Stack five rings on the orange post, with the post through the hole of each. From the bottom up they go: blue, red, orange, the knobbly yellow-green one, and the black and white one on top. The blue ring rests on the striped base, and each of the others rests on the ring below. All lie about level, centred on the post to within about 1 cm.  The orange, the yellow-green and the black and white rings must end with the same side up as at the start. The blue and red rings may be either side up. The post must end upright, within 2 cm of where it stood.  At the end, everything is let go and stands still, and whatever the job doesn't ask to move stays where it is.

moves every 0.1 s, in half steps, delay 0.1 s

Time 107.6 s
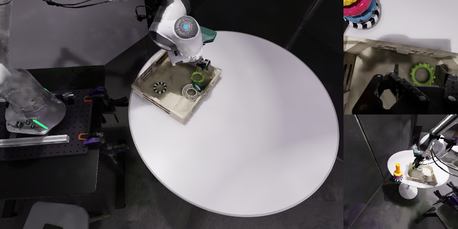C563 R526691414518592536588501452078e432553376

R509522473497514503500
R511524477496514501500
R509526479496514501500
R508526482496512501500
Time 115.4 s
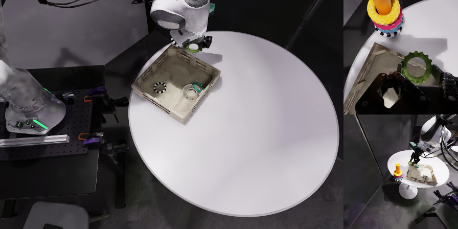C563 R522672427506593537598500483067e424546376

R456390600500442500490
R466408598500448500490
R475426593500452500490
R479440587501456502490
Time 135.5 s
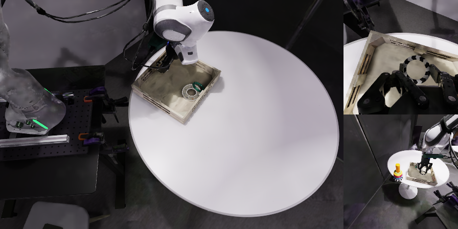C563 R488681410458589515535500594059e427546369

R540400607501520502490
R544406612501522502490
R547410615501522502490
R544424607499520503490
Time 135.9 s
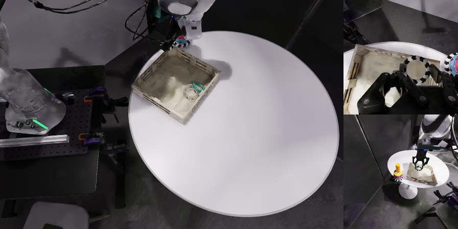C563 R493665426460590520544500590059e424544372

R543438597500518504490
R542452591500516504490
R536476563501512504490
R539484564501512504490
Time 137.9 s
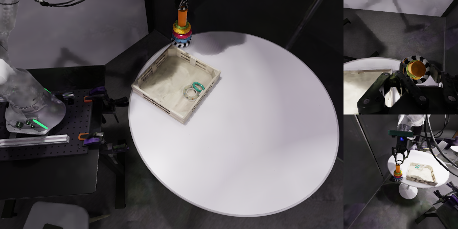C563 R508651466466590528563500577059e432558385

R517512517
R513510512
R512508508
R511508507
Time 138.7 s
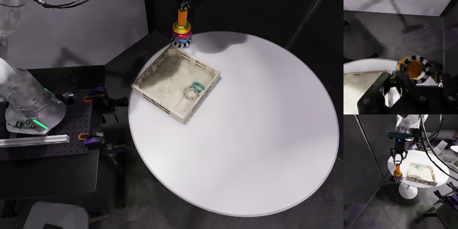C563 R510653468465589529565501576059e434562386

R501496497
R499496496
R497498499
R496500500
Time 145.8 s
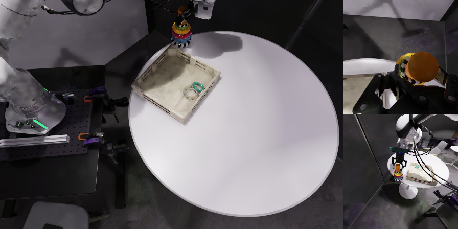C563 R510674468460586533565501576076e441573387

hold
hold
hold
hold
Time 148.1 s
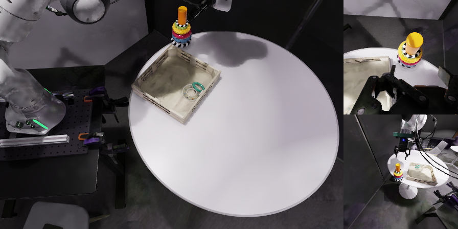C563 R523656456460586533565501576088e444575382

R501494502
R500494500
R497498499
R497500497
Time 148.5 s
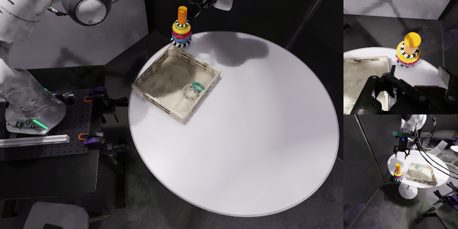C563 R524655457461586533565501576088e444576383

hold
hold
R496500500
R496500500
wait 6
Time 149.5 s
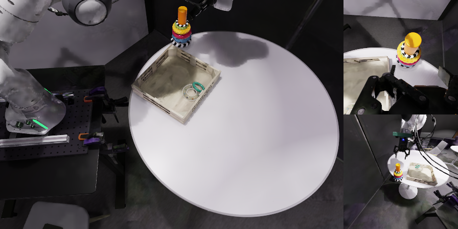C563 R524655457460586533565501576088e444576382

hold
hold
hold
hold
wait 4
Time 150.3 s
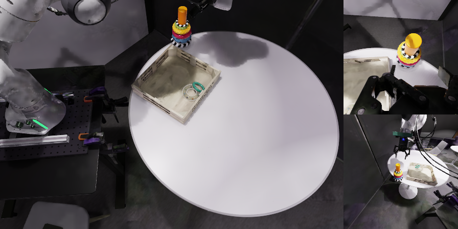C563 R523655457460586533565501576088e444575382

hold
hold
R504502500
R504502500
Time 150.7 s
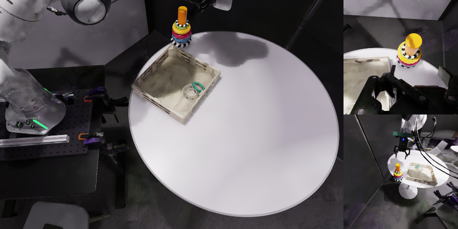C563 R523655457460586533565501576088e444575382

done
